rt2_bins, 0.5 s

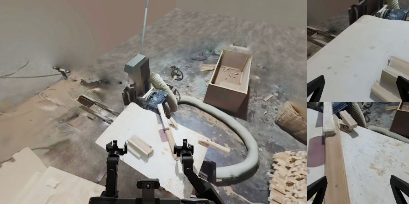R 435 -221 86, 86 2 -51, 2 -100 -1, 91. L 443 247 101, 94 2 -34, 0 -100 -7, 99. Camera -57 -37 1117, 66 2 -75, 1 -100 -2

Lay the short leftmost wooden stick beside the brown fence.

0 127 161 150 121 196 145 69 118 177 144 169 127 129 2
